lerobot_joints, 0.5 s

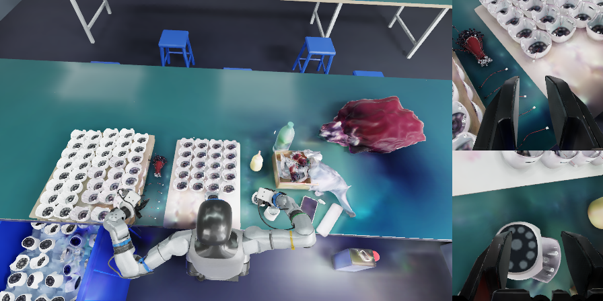R joints -63 -107 86 -19 48 -13 26, 255 -197 103, 47 53 -71, 88 -30 37, 44. L joints 50 64 87 -15 -47 38 -76, 171 318 212, 74 -42 -52, -55 -83 -12, 22. Camera -192 -15 1181, 54 0 -84, 3 -100 3
{"right_j1.pos": -62.7, "right_j2.pos": -106.7, "right_j3.pos": 86.0, "right_j4.pos": -19.2, "right_j5.pos": 48.3, "right_j6.pos": -12.7, "right_j7.pos": 26.4, "right_grip.pos": 53, "left_j1.pos": 50.4, "left_j2.pos": 64.2, "left_j3.pos": 87.3, "left_j4.pos": -14.8, "left_j5.pos": -46.9, "left_j6.pos": 38.2, "left_j7.pos": -75.8, "left_grip.pos": 26}

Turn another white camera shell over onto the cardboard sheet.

{"right_j1.pos": -60.7, "right_j2.pos": -108.1, "right_j3.pos": 87.9, "right_j4.pos": -18.9, "right_j5.pos": 42.8, "right_j6.pos": -14.2, "right_j7.pos": 23.9, "right_grip.pos": 91, "left_j1.pos": 50.4, "left_j2.pos": 64.2, "left_j3.pos": 87.3, "left_j4.pos": -14.8, "left_j5.pos": -46.9, "left_j6.pos": 38.2, "left_j7.pos": -75.8, "left_grip.pos": 26}
